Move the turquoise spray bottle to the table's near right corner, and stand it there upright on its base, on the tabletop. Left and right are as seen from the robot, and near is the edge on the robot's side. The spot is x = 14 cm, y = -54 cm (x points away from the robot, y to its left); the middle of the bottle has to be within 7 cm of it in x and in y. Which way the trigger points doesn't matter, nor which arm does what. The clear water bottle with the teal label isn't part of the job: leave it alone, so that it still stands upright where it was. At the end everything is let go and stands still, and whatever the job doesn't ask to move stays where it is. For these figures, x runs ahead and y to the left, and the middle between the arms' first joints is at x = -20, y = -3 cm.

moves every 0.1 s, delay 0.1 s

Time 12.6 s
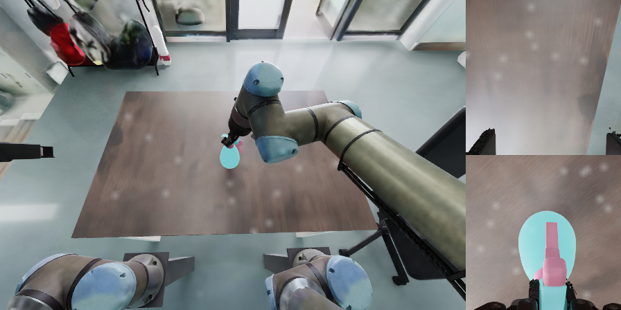C561 R504636339480597516440500420020 L394585298500588548400501497087

R569501488
R570502488
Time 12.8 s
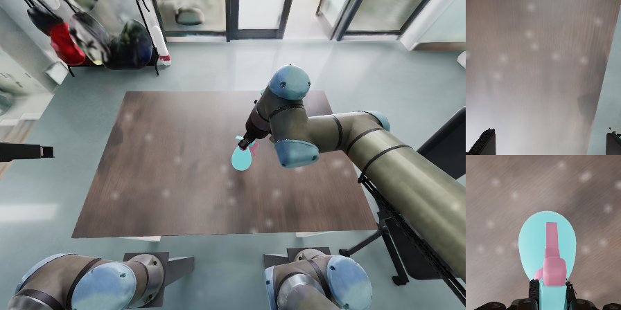C561 R516636337480597516440500420020 L394585298500588548400501497087

R570502488
R569502488
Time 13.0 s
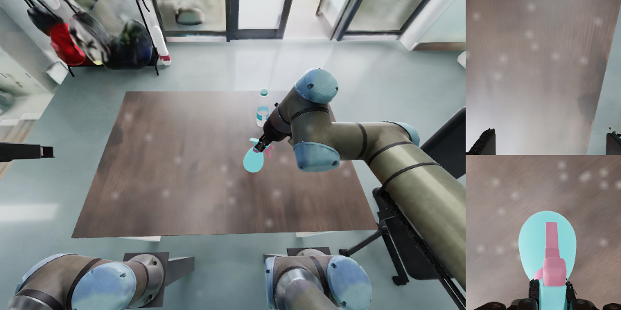C561 R529636335480597516440500420020 L394585298500588548400501497087

R569501488
R569501488
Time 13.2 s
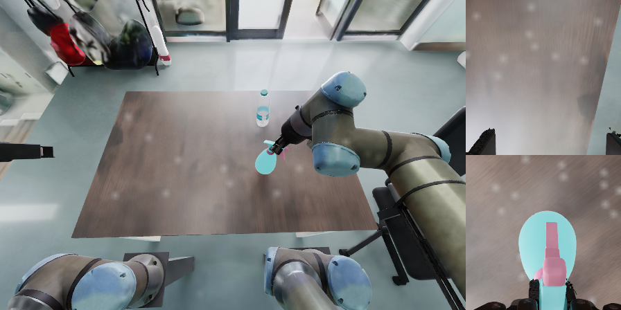C561 R542636333480597516440500420020 L394585298500588548400501497087

R570501488
R569502488
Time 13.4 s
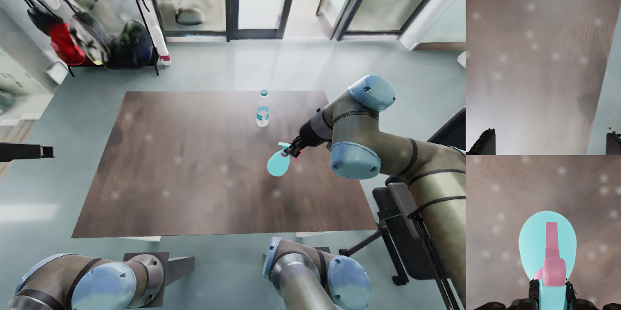C561 R555636330480597516440500420020 L394585298500588548400501497087

R569502488
R568502488
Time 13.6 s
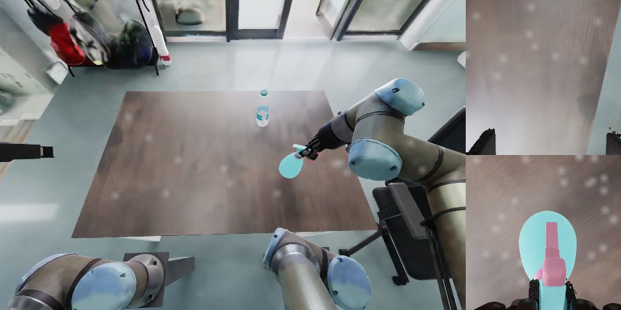C561 R568636328480597516440500420020 L394585298500588548400501497087

R569501488
R570501488
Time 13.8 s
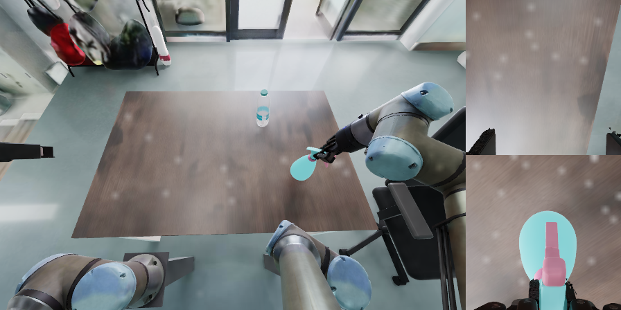C561 R580636326480597516440500420020 L394585298500588548400501497087

R570502488
R570505488
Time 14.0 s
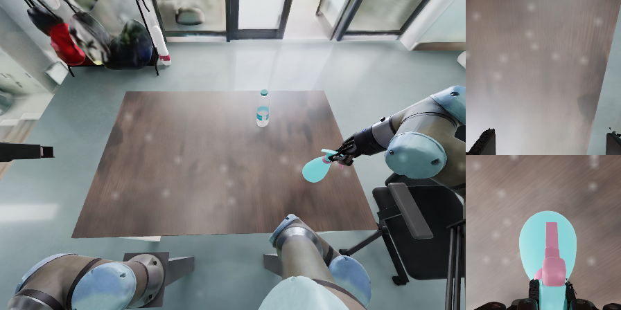C561 R593636324480597516440500420020 L394585298500588548400501497087

R569507489
R561510490
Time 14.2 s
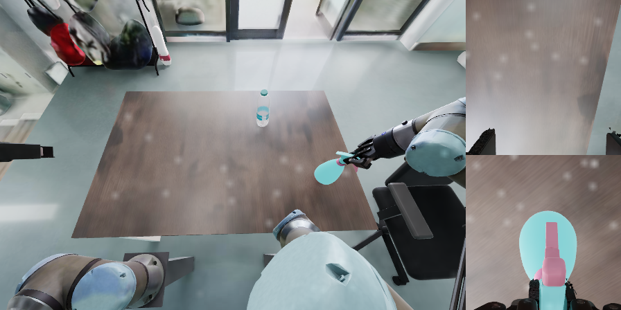C561 R606637322480597516440500420020 L394585298500588548400501497087

R553511491
R538512493
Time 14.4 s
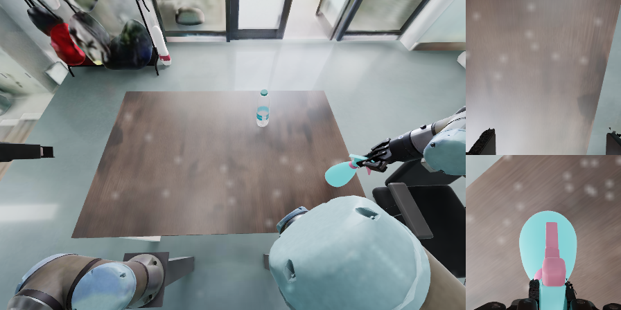C561 R617639320480597516440500420020 L394585298500588548400501497087

R529512495
R514508498
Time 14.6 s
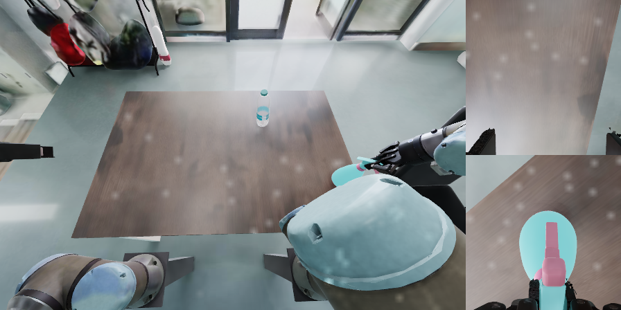C561 R624641319480597516440500420020 L394585298500588548400501497087

R506504499
hold
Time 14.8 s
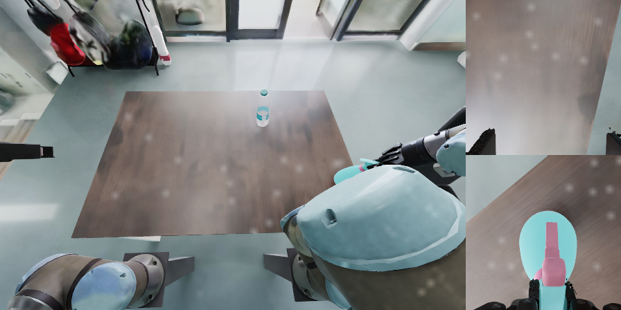C561 R627642318480597516439500420020 L394585298500588548400501497087

hold
R500504500
R500507500
R500510500
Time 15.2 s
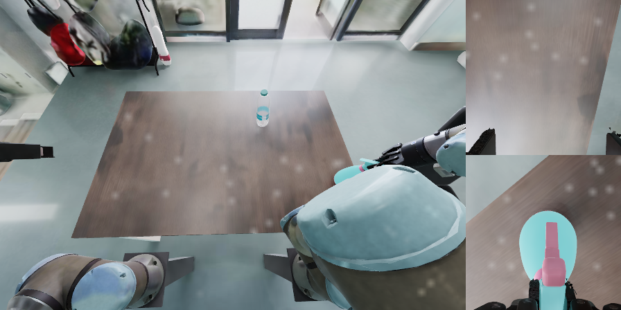C561 R627642318480597516439500420020 L394585298500588548400501497087

R500511500
R500511500
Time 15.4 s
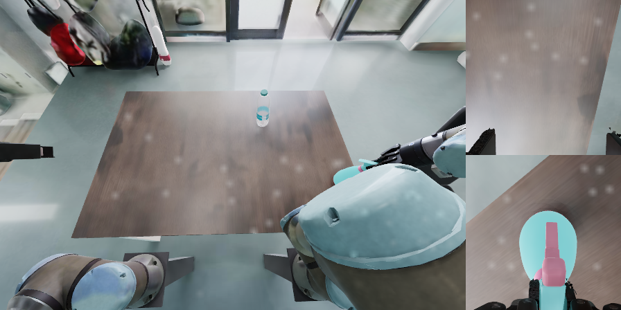C561 R627644318480597516439501420020 L394585298500588548400501497087

R500510500
R499508500
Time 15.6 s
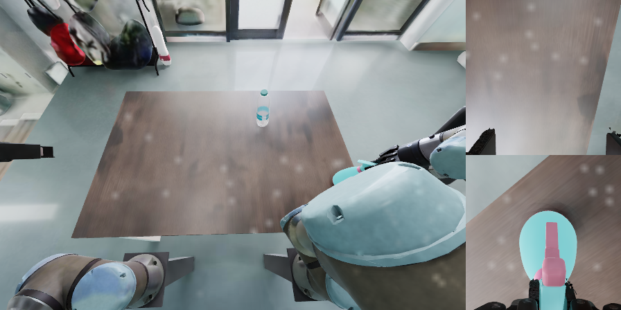C561 R627645318480597516439501420020 L394585298500588548400501497087

R499507500
R499505499
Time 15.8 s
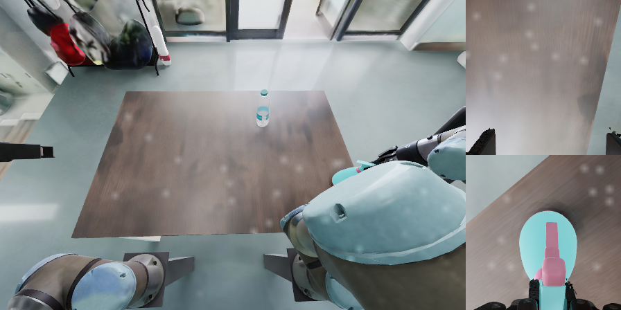C561 R627647318480597516440501420020 L394585298500588548400501497087

R500503499
hold
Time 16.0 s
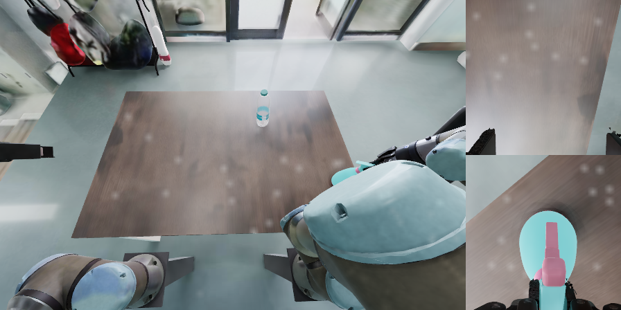C561 R627647318480597516440500420020 L394585298500588548400501497087

hold
R500501500500500500540
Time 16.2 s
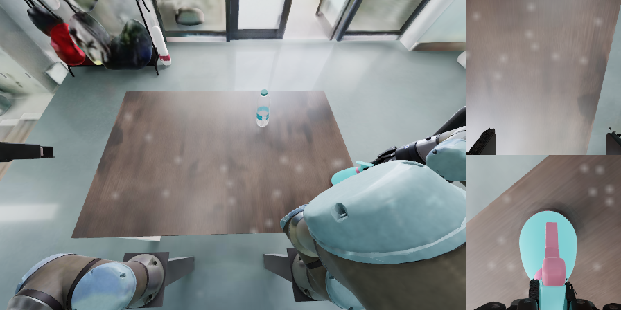C561 R627647318480597516440500420020 L394585298500588548400501497087

R500500500500500500540
R502489498500500500540
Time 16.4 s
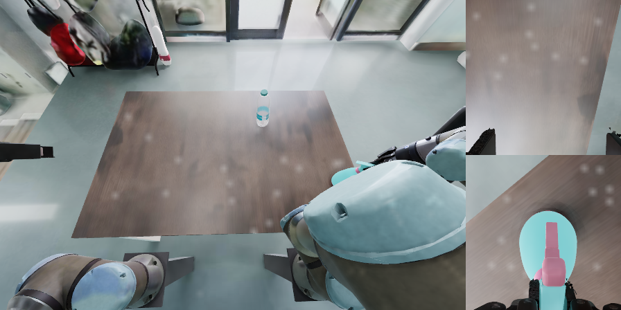C561 R627647318480597516440501420025 L394585298500588548400501497087

R505477496499500501540
R510457493500500500540
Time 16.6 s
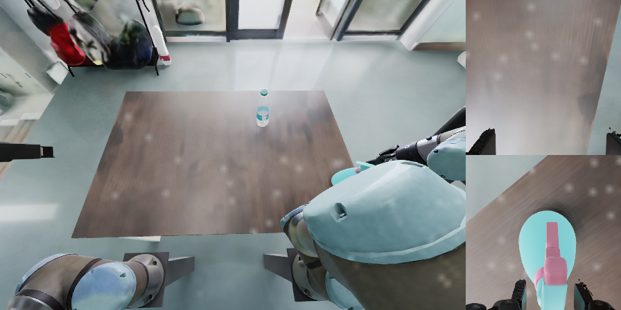C561 R627645318479597516440500420048 L394585298500588548400501497087

R512447492500500500534
R511448492500500499522
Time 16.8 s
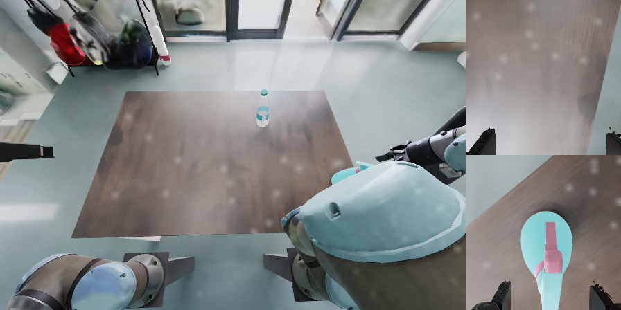C561 R629637317479597515440499420071 L394585298500588548400501497087

R510455493500500500510
R505475496
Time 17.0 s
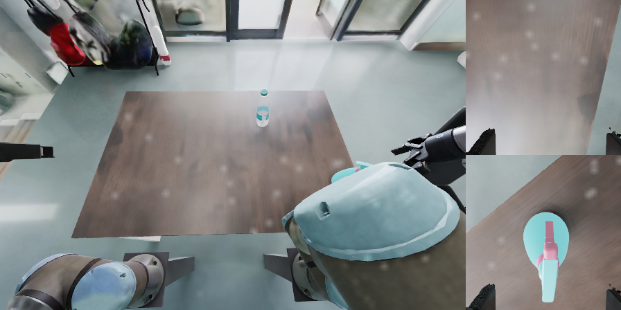C561 R631628315479597515440500420088 L394585298500588548400501497087

R503489498
hold
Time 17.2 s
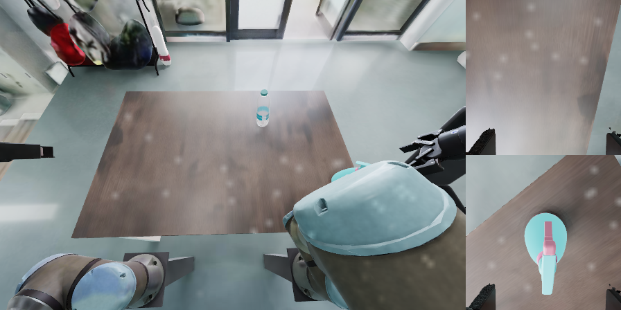C561 R632623314479597516440500420088 L394585298500588548400501497087

hold
hold
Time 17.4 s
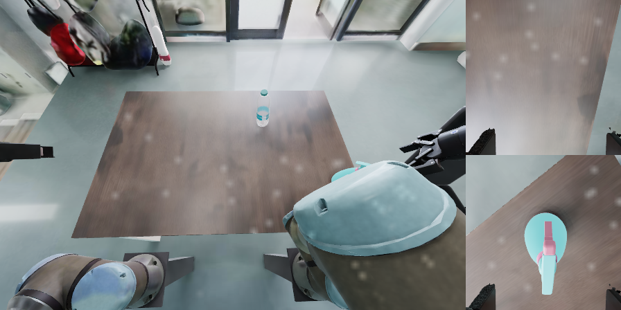C561 R632624314479597516440500420088 L394585298500588548400501497087

hold
hold
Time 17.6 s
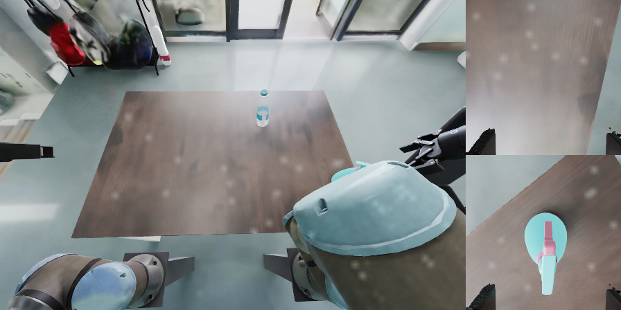C561 R632624314479597516440500420088 L394585298500588548400501497087

hold
hold
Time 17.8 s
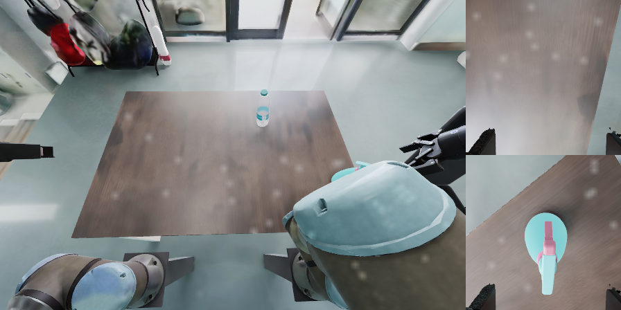C561 R632624314479597516440500420088 L394585298500588548400501497087

hold
hold
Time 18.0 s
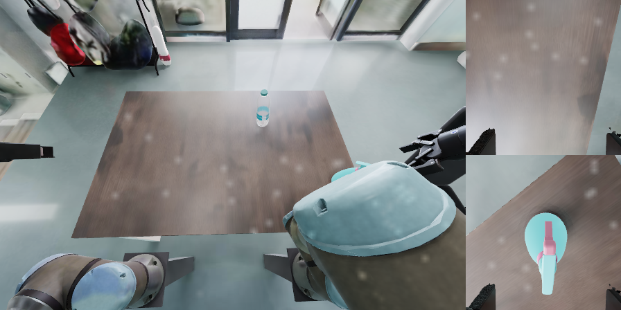C561 R632624314479597516440500420088 L394585298500588548400501497087

hold
hold
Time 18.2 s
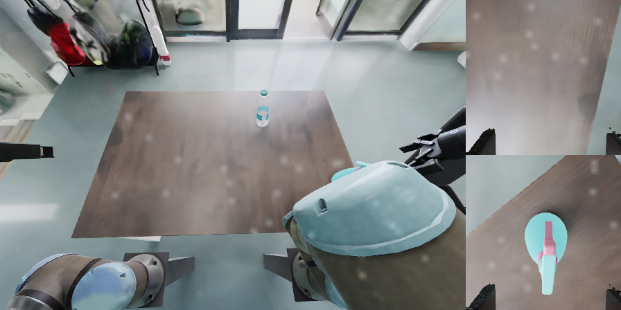C561 R632624314479597516440500420088 L394585298500588548400501497087

hold
hold
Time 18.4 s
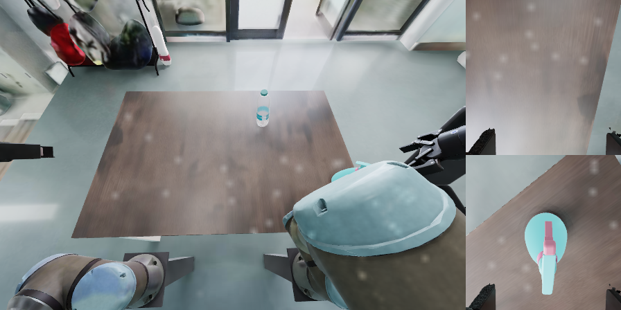C561 R632624314479597516440500420088 L394585298500588548400501497087

done
